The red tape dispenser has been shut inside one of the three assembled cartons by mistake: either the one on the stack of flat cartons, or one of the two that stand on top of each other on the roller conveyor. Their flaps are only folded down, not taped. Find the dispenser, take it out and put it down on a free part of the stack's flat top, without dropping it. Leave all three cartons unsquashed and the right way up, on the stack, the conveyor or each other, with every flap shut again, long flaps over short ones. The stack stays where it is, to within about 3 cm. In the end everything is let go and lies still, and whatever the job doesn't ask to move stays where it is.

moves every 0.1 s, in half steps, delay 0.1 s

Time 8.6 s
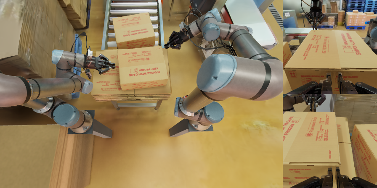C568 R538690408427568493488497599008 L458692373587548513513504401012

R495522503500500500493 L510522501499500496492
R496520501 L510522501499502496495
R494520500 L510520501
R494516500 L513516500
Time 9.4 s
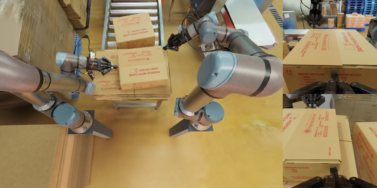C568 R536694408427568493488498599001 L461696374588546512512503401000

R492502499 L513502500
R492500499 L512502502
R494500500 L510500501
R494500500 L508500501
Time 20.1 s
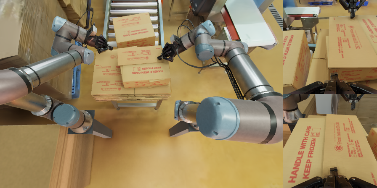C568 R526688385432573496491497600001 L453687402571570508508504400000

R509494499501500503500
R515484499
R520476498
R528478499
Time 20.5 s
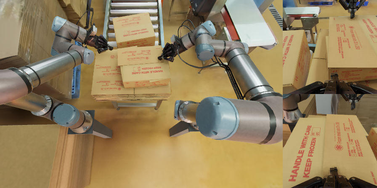C568 R527688384432573496491497600001 L453687402571570508508504400000

R536482499501500504500
R540488499
R542494499500500506500
R542496499
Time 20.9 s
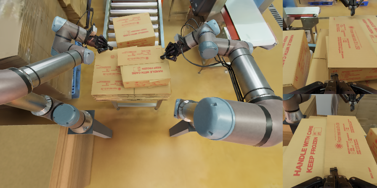C568 R530686384431572496491497600001 L453687402571570508508504400000

R538496500
R536496499
R532498500499500504500
R530498499
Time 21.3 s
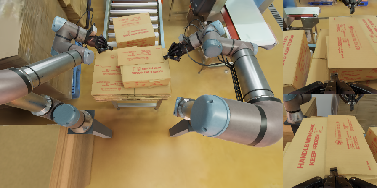C568 R535685384429571496491497600001 L453687402571570508508504400000

R527498501
R525498500501500504500
R521498501
R519498500
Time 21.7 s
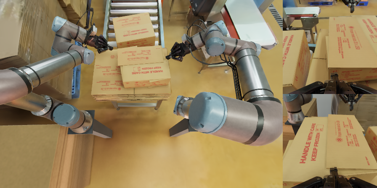C568 R538685384428570496491497600001 L453687402571570508508504400000

R516498501
R516498501
R515498501
R515498501
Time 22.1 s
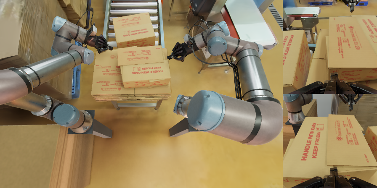C568 R540685384428569496491497600001 L453687402571570508508504400000

R513500500
R513500500
R510500501499500502500
R510498501
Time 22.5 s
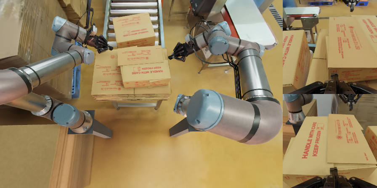C568 R542685384428569496491497600001 L453687402571570508508504400000

R510498501
R510498501
R510498501
R510500501
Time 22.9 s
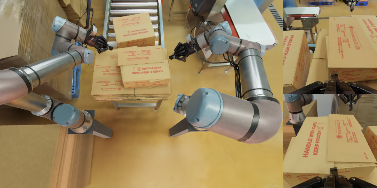C568 R543685384427568496491497600001 L453687402571570508508504400000

R508500501
R508500501
R508500501
R508500501
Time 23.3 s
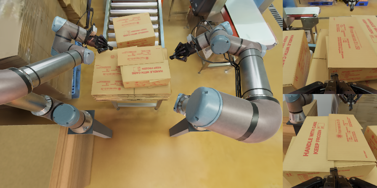C568 R544685384427568496491497600001 L453687402571570508508504400000

R506500500
R506498500
R504498501
hold
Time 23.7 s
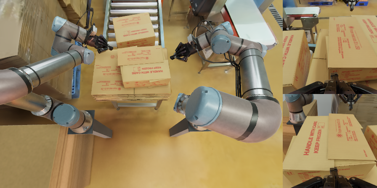C568 R545685384427568495491497600001 L453687402571570508508504400000

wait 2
R497512501 L506510500
R496524501 L510518501
R493534502 L514528503
R490544499 L516536501
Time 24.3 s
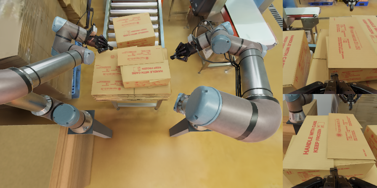C568 R545686384427568496491497600001 L453688402571570509508504400000

R487546500 L518538502
R485550499 L518540502
R488538498 L515532501
R486532497 L515528501
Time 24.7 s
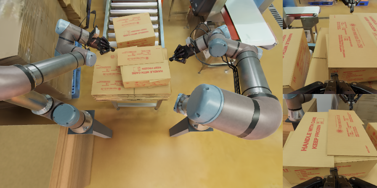C568 R544691384427568496491497600001 L455692403571570509508504400000

R486526497 L515524501
R480520497 L516520501
R475516498 L519516500
R475510498 L517510499
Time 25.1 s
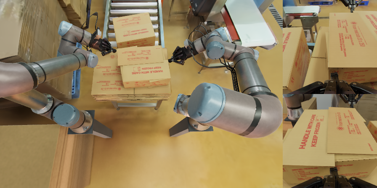C568 R542694384427568496491497600001 L457694403571570509508504400000

R478506497 L515508501
R484504497 L516504501
R489504496 L516504501
R492502497 L518502502
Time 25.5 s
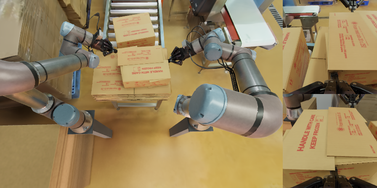C568 R540695384427568496491497600001 L459695403571570509508504400000

R494502498 L520502503
R496502499 L518502502
L518502502
L513502500
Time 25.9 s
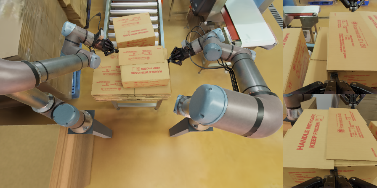C568 R539695384427568496491497600001 L461695403571570509508504400000

L511502499
L506502500
L504502499
R509492499 L492494499
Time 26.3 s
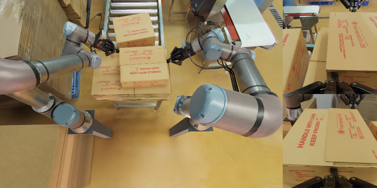C568 R539695384427568496491497600001 L462695403571570509508504400000

R521484501 L482486498
R534440499 L468440494
R546396501 L456396494
R544376500 L454376491
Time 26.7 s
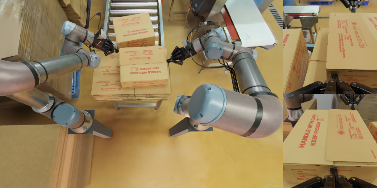C568 R541693384427568495491497600001 L460693403571570508508504400000

R542370499 L454372491
R530402497 L466402493
R520434498 L477434494
R511462497 L487464496
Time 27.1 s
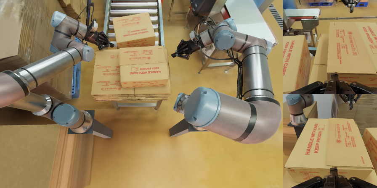C568 R546679384427568496491497600001 L455679402571570508508504400000

R506482500 L494482498
R504490499 L496492499
R502496501 L498496499
hold
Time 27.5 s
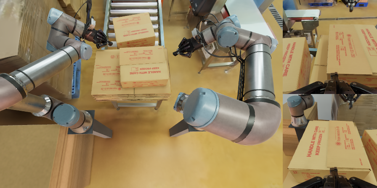C568 R547676384427568496491497600001 L454676402571570508508504400000

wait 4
L503502511
L504504539499498497500
L504508582499496491500
L503518632498494487500
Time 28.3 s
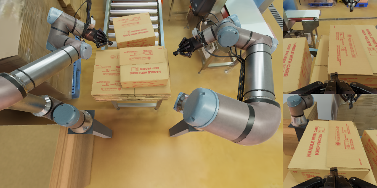C568 R547675384427568496491497600001 L454675403571570509508504400000

L496534678498492480500
L482556713499490477500
L465580737500488475500
L467570687501490479500
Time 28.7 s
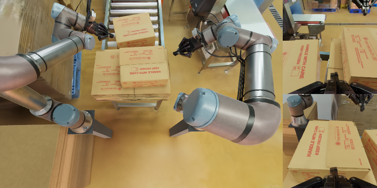C568 R547675384427568496491497600001 L454679422576564510512502401000

L451586684503490480500
L439600676503492480500
L429610668503492478500
L427610651504492480500
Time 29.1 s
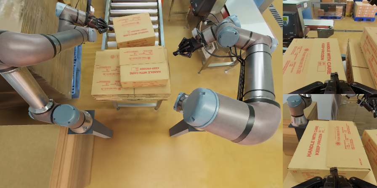C568 R547675384427568496491497600001 L449688446581557514516502401000

L439594614503494484500
L456566574501496490500
L473542542500498494500
L487524521
